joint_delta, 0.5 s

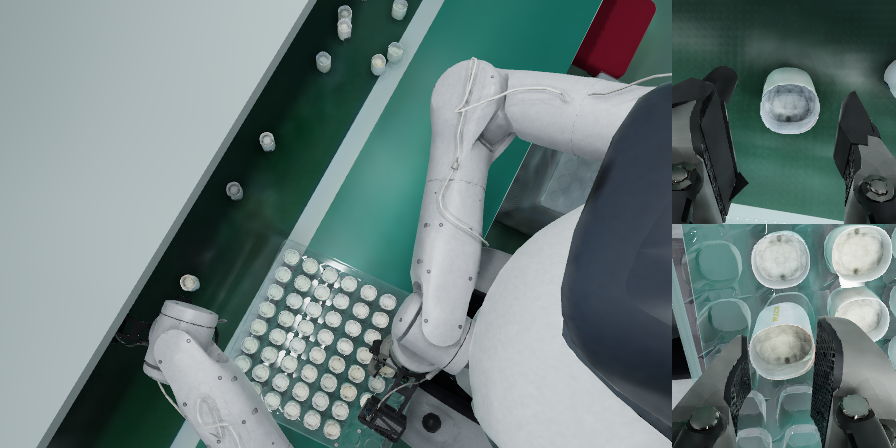R joints -26 -84 -14 -109 -37 22 69, 145 137 81, 1 35 -94, 100 -3 -1, 28. L joints 51 -67 -57 -78 56 36 -72, 520 250 59, 34 7 -94, 22 -98 0, 41. Camera 266 103 1011, 9 -16 -98, -88 -48 0

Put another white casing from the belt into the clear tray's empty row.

R507498478515506501475472 L497507520511471506523501
